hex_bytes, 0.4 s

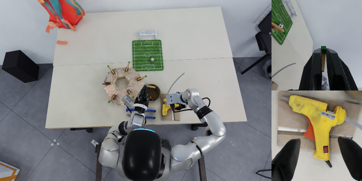R 214 932 242, -29 96 -4, -12 0 99, 53. L 41 758 273, 23 7 97, 24 -97 2, 6. Camera 998, 0 95 32, 100 0 0

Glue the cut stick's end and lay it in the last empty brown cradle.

79081B7F982A7517E65C2800800800800800800FFF
